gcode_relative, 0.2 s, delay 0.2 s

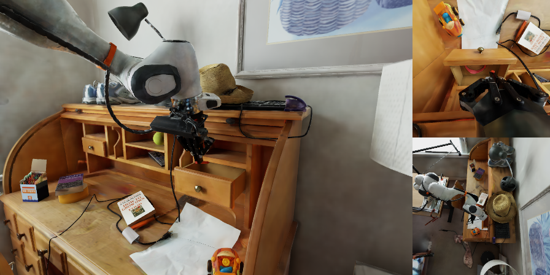R 711 -260 268, 33 9 -94, -11 99 5, 8. Camera 238 -663 464, 77 61 -20, 62 -79 0

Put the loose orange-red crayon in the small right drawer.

G91 G1 X5.0 Y0.7 Z-13.3 A1.0 B-0.8 C0.5 S0.5
